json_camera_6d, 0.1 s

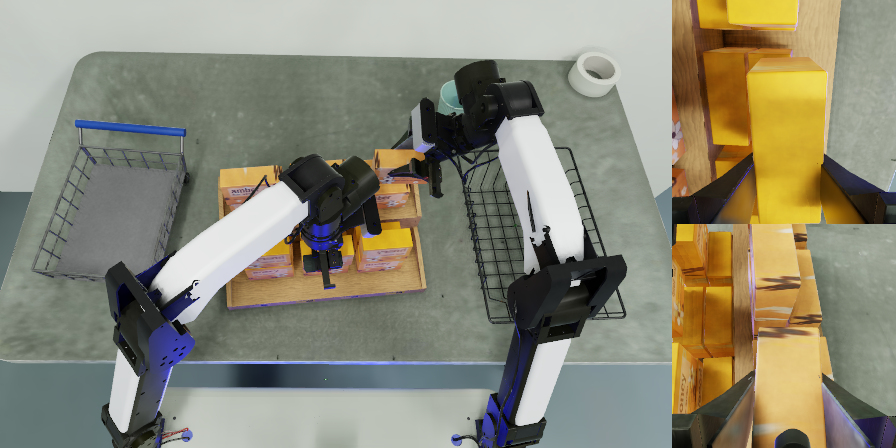R 99 -104 780, -70 24 68, 1 -94 34, 34. L -30 45 780, -5 36 93, 15 93 -35, 33. Camera 883, 3 -43 -90
{"right": {"position": [0.099, -0.104, 0.780], "rotation": [-0.716, -0.239, -0.656, 0.006, -0.942, 0.336], "gripper": 0.034}, "left": {"position": [-0.030, 0.045, 0.780], "rotation": [0.988, -0.119, 0.097, 0.146, 0.925, -0.351], "gripper": 0.033}}

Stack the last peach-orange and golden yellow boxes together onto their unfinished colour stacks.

{"right": {"position": [0.089, -0.098, 0.779], "rotation": [-0.699, -0.227, -0.678, -0.055, -0.928, 0.368], "gripper": 0.019}, "left": {"position": [-0.029, 0.038, 0.787], "rotation": [0.990, -0.100, 0.097, 0.128, 0.928, -0.351], "gripper": 0.019}}
